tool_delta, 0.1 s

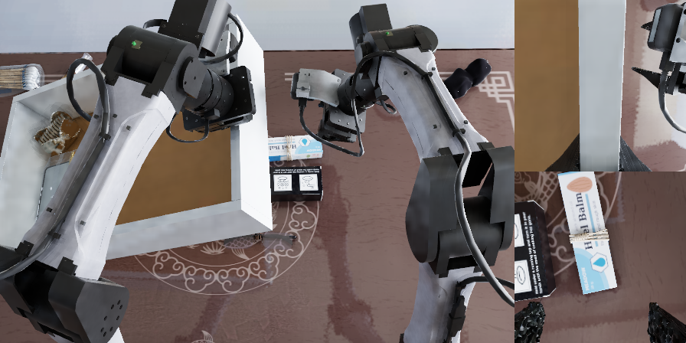R 103 737 443, -39 92 11, 15 -5 99, 67. L -35 599 373, 38 88 27, 92 -40 3, 14. Camera 860, -2 91 42, 100 2 0

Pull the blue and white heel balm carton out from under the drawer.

R510493514511503489499 L500509468492504501486
